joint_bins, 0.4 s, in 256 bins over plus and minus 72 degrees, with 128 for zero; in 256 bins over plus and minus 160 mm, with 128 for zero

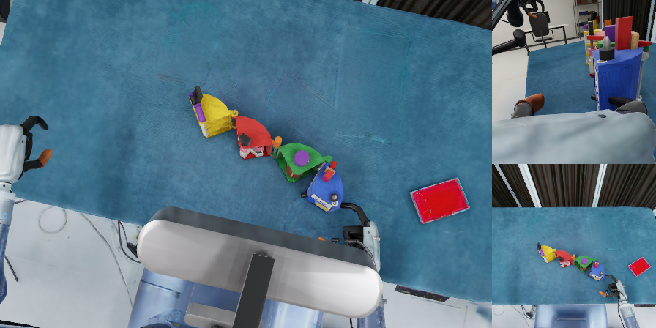R joints 23 -91 -9 -99 -64 82 34, 309 -181 93, 27 94 -18, 94 -30 -13, 82, tips 0 84 130, -8 153 136, -13 79 74, -29 85 66, -47 88 59. L joints -6 -58 -3 -105 73 86 6, 332 440 224, 46 -38 -80, 89 24 40, 38, tips -1 98 118, 14 134 135, 23 76 92, 36 81 76, 55 87 71. Camera 216 -5 1103, 18 4 -98, 23 -97 0

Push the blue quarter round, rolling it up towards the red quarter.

127 123 128 128 126 130 125 222 128 128 128 128 128 128 128 128 128 128 128 128 128 128 128 128 128 128 128 128 128 128 110 128 128 128 128 128 128 128 128 128 128 128 128 128 128 128
